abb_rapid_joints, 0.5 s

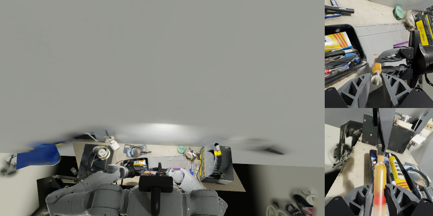R joints -91 -65 40 -76 -14 -24 24, 225 75 83, 14 90 -41, 96 -2 28, 18. L joints 99 -25 -43 -110 -82 23 0, 214 121 132, 20 -63 -75, -24 -77 59, 15. Camera -27 -20 1485, 50 1 -87, 4 -100 1
T_ROB_R: MoveAbsJ [-91.3,-64.7,40.1,-75.7,-13.5,-24.4,24.2], vmax, fine, tool0;
T_ROB_R: g_MoveTo 17.7;
T_ROB_L: MoveAbsJ [99.0,-24.6,-43.4,-109.8,-81.6,23.0,-0.3], vmax, fine, tool0;
T_ROB_L: g_MoveTo 14.9;

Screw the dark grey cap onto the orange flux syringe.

T_ROB_R: g_MoveTo 0.0;
T_ROB_L: MoveAbsJ [98.2,-26.6,-42.8,-108.4,-80.5,23.6,-0.1], vmax, fine, tool0;
T_ROB_L: g_MoveTo 0.0;
